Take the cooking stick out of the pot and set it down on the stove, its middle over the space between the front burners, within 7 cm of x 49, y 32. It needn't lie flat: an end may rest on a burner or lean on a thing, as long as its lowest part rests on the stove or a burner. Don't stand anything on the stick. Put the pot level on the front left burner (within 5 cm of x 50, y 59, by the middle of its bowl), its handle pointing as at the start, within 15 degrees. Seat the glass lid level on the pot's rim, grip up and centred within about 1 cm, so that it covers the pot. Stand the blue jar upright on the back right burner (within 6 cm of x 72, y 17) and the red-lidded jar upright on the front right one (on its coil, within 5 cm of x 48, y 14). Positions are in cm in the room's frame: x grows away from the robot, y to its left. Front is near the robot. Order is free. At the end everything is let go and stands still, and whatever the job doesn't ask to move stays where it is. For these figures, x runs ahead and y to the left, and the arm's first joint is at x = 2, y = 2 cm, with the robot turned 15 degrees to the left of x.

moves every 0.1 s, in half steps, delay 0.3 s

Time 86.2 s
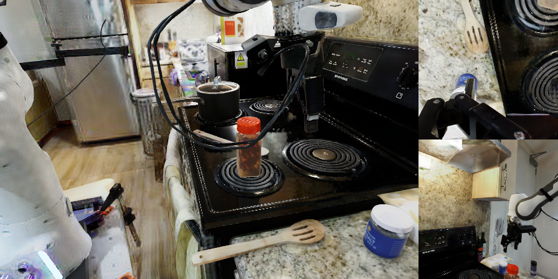C526 R544553367512599497507502600088e428442346

R568536460507496509500
R552528470506496508500
R558532468506496508500
R563532467506496508500
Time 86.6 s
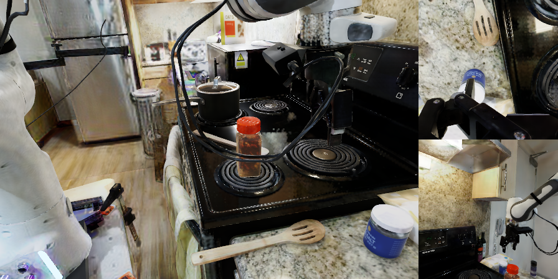C526 R552557360509600497507502600088e437444348

R571536461506496508500
R556528472505496506500
R558530470505496506500
R554528476506494505500
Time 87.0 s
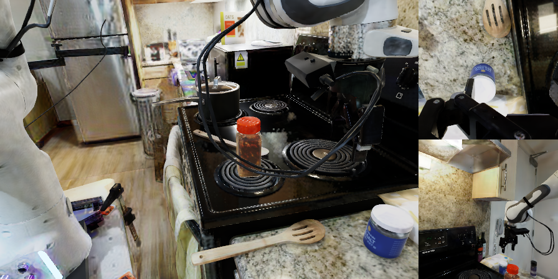C526 R561563353505600498507502600088e447448349

R554524476506494505500
R550522476506496505500
R544518481506496505500
R537514489507496502500
